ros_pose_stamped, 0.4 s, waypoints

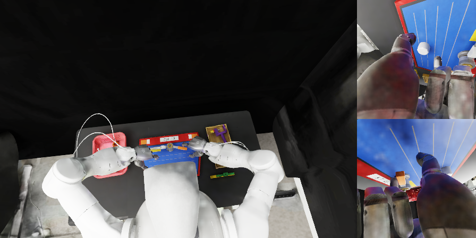R 430 -90 48, 6 32 -94, -87 -45 -21, 57, tips -56 -61 199, -53 -130 199, -26 -77 96, -8 -80 90, 10 -87 79. L 360 142 108, -13 -10 -99, 67 -75 -1, 57, tips -54 63 196, -52 129 197, -25 79 99, -6 81 93, 14 87 83. Camera 62 -8 1295, 43 -3 -90, -9 -100 -1
right_pose: {position: {x: 0.4302, y: -0.0900, z: 0.0481}, orientation: {x: -0.851, y: 0.498, z: 0.056, w: 0.157}}
right_gripper: {position: 0.0571}
right_thumb: {thumb_x: -0.0563, thumb_y: -0.0610, thumb_z: 0.1992}
right_index: {index_x: -0.0535, index_y: -0.1304, index_z: 0.1990}
right_middle: {middle_x: -0.0265, middle_y: -0.0771, middle_z: 0.0956}
right_ring: {ring_x: -0.0084, ring_y: -0.0803, ring_z: 0.0904}
right_little: {little_x: 0.0098, little_y: -0.0866, little_z: 0.0791}
left_pose: {position: {x: 0.3600, y: 0.1415, z: 0.1081}, orientation: {x: 0.931, y: 0.355, z: -0.079, w: 0.026}}
left_gripper: {position: 0.0568}
left_thumb: {thumb_x: -0.0535, thumb_y: 0.0632, thumb_z: 0.1964}
left_index: {index_x: -0.0519, index_y: 0.1290, index_z: 0.1972}
left_middle: {middle_x: -0.0247, middle_y: 0.0793, middle_z: 0.0987}
left_ring: {ring_x: -0.0055, ring_y: 0.0810, ring_z: 0.0931}
left_little: {little_x: 0.0138, little_y: 0.0868, little_z: 0.0835}

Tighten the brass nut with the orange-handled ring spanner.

right_pose: {position: {x: 0.4386, y: -0.0758, z: 0.0666}, orientation: {x: -0.837, y: 0.518, z: 0.077, w: 0.158}}
right_gripper: {position: 0.0593}
right_thumb: {thumb_x: -0.0562, thumb_y: -0.0611, thumb_z: 0.1992}
right_index: {index_x: -0.0534, index_y: -0.1303, index_z: 0.1990}
left_pose: {position: {x: 0.3602, y: 0.1415, z: 0.1080}, orientation: {x: 0.931, y: 0.354, z: -0.079, w: 0.025}}
left_gripper: {position: 0.0585}
left_thumb: {thumb_x: -0.0532, thumb_y: 0.0640, thumb_z: 0.1963}
left_index: {index_x: -0.0518, index_y: 0.1288, index_z: 0.1972}
